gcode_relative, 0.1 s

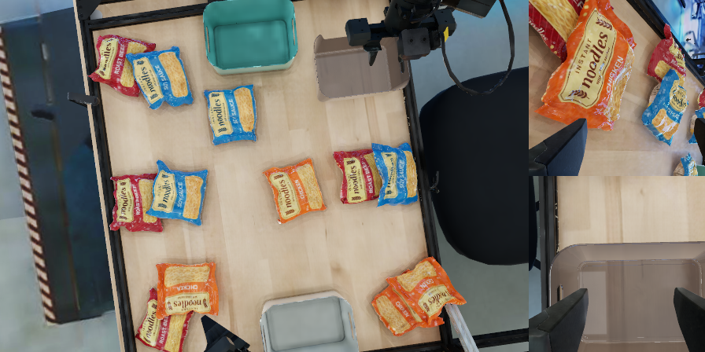R -257 -205 162, 1 36 -93, 100 -4 0, 50. L 150 260 125, 52 -63 -57, 16 -59 79, 64. Camera 9 -2 799, 0 -2 -100, -99 15 0

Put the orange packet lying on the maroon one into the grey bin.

T1 G91 G1 X-3.9 Y0.5 Z-1.4 A-1.0 B-0.1 C0.2 S49.6
T2 G91 G1 X0.7 Y0.2 Z-2.6 A-0.1 B1.3 C0.4 S60.1
